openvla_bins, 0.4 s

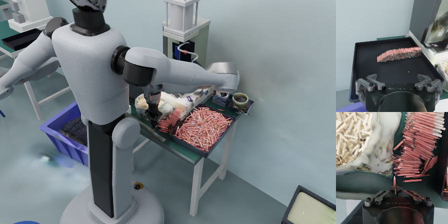R -73 83 1445, 1 77 63, 86 32 -40, 4. L -351 -239 1594, 66 17 73, 60 48 -64, 102. Camera 1000, 0 -77 -64

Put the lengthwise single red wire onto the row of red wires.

131 112 119 128 106 111 0 128 128 128 128 128 128 255
